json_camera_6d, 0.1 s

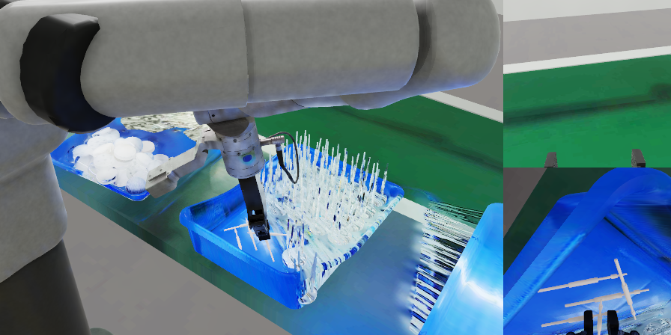R 18 97 867, 20 74 64, -2 -65 76, 13. L -170 -255 1180, 67 -16 72, 70 45 -55, 70. Camera 634, 1 -79 -62
{"right": {"position": [0.018, 0.097, 0.867], "rotation": [-0.979, 0.168, 0.112, -0.024, -0.647, 0.762], "gripper": 0.013}, "left": {"position": [-0.170, -0.255, 1.180], "rotation": [0.234, -0.880, -0.414, 0.702, 0.448, -0.553], "gripper": 0.070}}

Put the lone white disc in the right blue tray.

{"right": {"position": [0.017, 0.097, 0.868], "rotation": [-0.980, 0.166, 0.110, -0.024, -0.648, 0.761], "gripper": 0.014}, "left": {"position": [-0.170, -0.255, 1.180], "rotation": [0.234, -0.880, -0.414, 0.702, 0.448, -0.553], "gripper": 0.070}}
